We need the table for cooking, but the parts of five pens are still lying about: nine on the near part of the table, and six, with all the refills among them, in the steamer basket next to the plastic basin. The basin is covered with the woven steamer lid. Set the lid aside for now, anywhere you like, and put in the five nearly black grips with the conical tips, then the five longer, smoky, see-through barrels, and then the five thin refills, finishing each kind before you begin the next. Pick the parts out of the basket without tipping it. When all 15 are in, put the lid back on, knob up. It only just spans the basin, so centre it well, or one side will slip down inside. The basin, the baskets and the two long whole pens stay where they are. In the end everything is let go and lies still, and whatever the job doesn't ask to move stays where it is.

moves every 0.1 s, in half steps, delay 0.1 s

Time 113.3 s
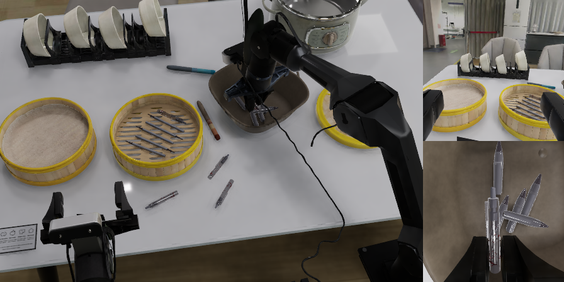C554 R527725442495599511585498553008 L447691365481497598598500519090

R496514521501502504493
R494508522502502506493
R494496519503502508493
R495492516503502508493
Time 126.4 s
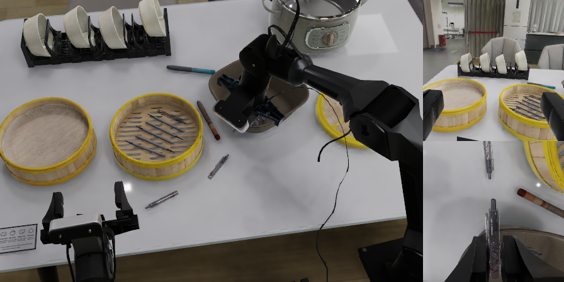C554 R522716426493599512422487561008 L447691365481497598598500519090

R507484582513506510493
R512484596516506511493
R509482576513504510493
R508482577513504510493
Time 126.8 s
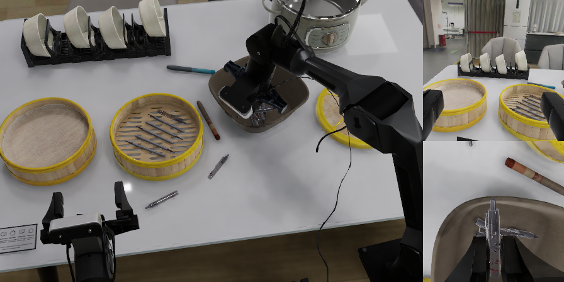C554 R525718438493599515425484564008 L447691365481497598598500519090

R507480582514504512493
R510482593517506512493
R509480571514506509493
R509488571514506509493
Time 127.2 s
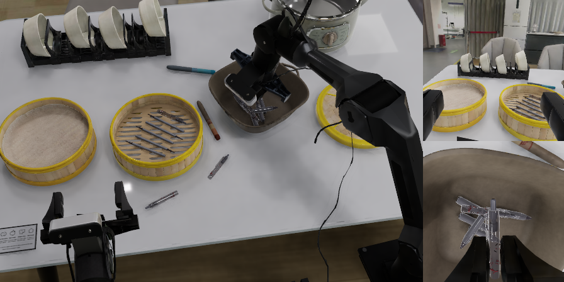C554 R528720449491598519427481566008 L447691365481497598598500519090

R506494578514506512493
R508500584517506512493
R505492569517504512493
R501494554513504510493
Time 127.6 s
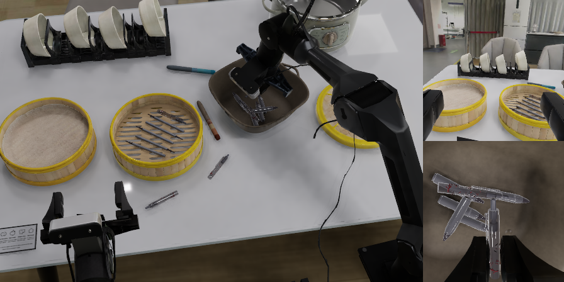C554 R532725458490597520430479568008 L447691365481497598598500519090

R492494543510502510493
R490494537509504508493
R492492533509504508493
R493486530510504507493
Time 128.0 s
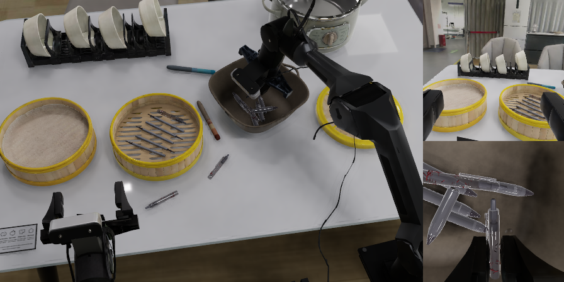C554 R533731462490597520432479570008 L447691365481497598598500519090

R493474528510502507493
R490470527512504509493
R491470524512504509493
R491472522512506509493
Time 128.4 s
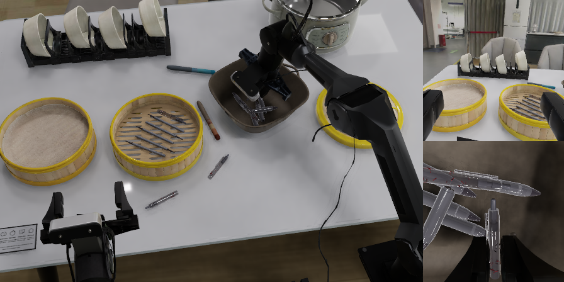C554 R533735463491598519432480570008 L447691365481497598598500519090

R490474523512506509493
R491478522510506510493
R492476519509504508493
R492470519510502507493
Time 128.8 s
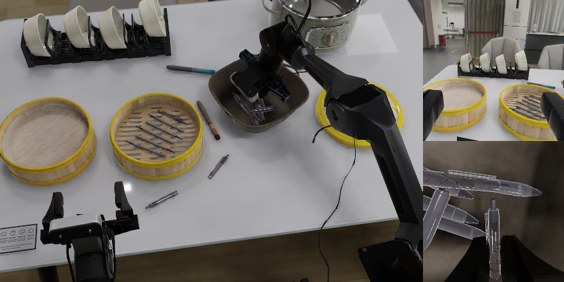C554 R533736464490598519434479572008 L447691365481497598598500519090

R492470519510502507493
R490470517510502507493
R490470517510502507493
R490470517510502507493
R492472516510502507493
R494474512508502507493
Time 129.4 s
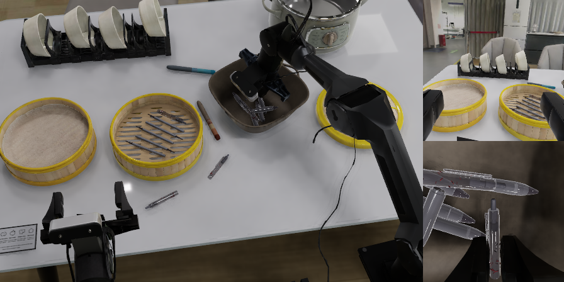C554 R533736465489597521434477572008 L447691365481497598598500519090

R496476508505500504493
R500482503
R498488501
R500492500
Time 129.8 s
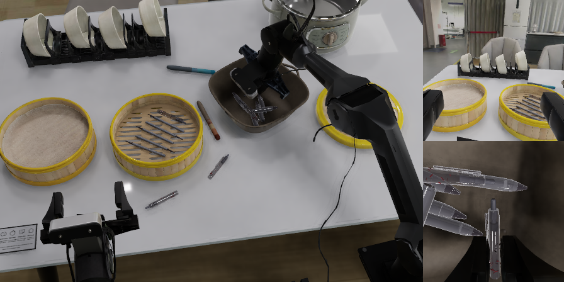C554 R532734466488596523435474572008 L447691365481497598598500519090

R500496500
hold
hold
hold
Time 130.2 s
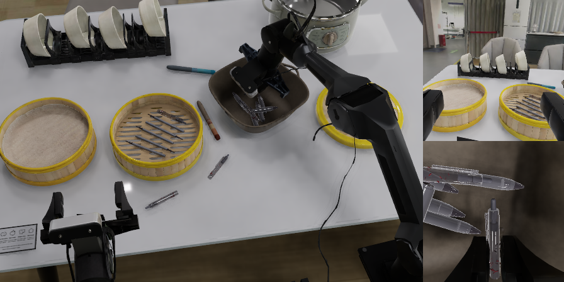C554 R532733466487596524435474572008 L447691365481497598598500519090

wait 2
R499500498500500500517
R500500500500500500517
R500502500500500500512
hold
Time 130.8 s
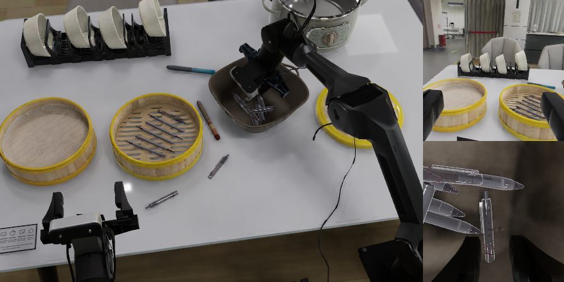C554 R532733466487596524435474572023 L447691365481497598598500519090

hold
hold
R499482498
R498462497503498500500
R489432476504496502500
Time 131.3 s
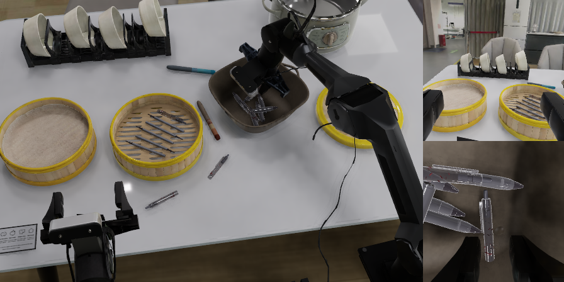C554 R532732466487596524435474572023 L447691365481497598598500519090

R479408456504492502500
R468424434500492500500
R459454418495490496500
R455482411491490494500
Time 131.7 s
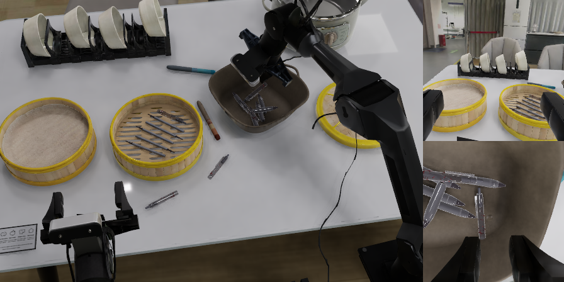C554 R530717461485595527434470569023 L447691365481497598598500519090

R471502434491494494500
R473510435492494493500
R471514429492494493500
R467518420491492492500
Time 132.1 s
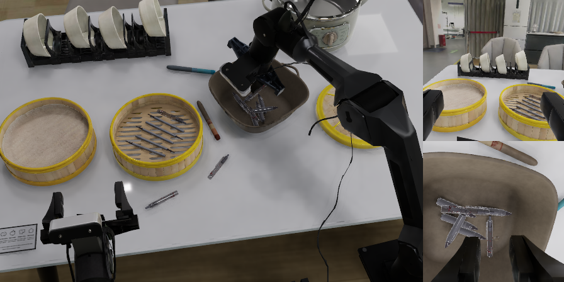C554 R524715450485596522431474568023 L447691365481497598598500519090

R470516440495492494500
R467518440495492494500
R467520432495492494500
R465522424494492492500
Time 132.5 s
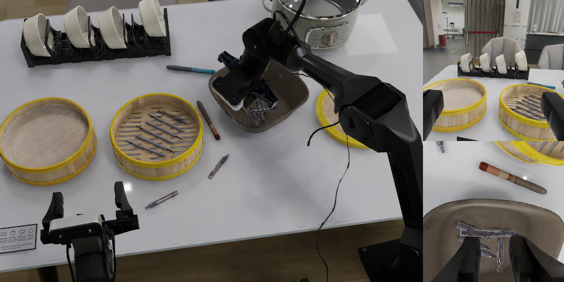C554 R519715439487597518428478566023 L447691365481497598598500519090

R471520442495494494500
R469522438495494494500
R468526431495492494500
R468532421494492492500
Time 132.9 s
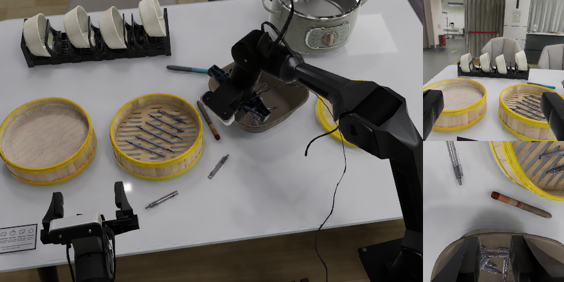C554 R514715428488598515426481565023 L447691365481497598598500519090

R474528439495492494500
R475542444495492494500
R475556441495492494500
R477566440495492494500
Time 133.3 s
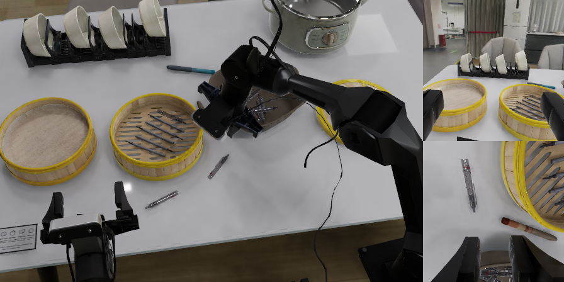C554 R510718418488599512424483563023 L447691365481497598598500519090

R481556452495492494500
R486556465496492495500
R492558476497492492500
R496564481495494494500
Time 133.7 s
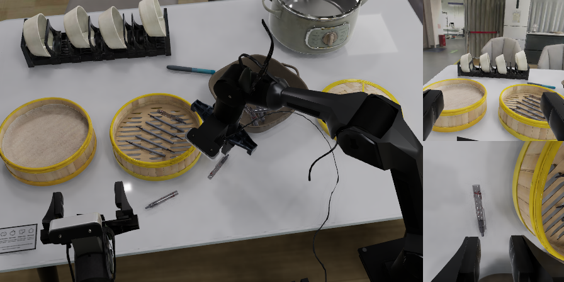C554 R506723412488599511422484560023 L447691365481497598598500519090

R497562482494494492500
R498562481494494492500
R500554483496494491500
R501550484495494494500
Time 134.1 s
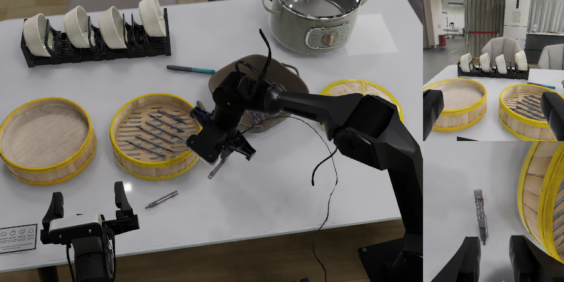C554 R506728411488599510421485560023 L447691365481497598598500519090

R501550484494492492500
R502552486494492492500
R504552485494492492500
R505550486494492492500
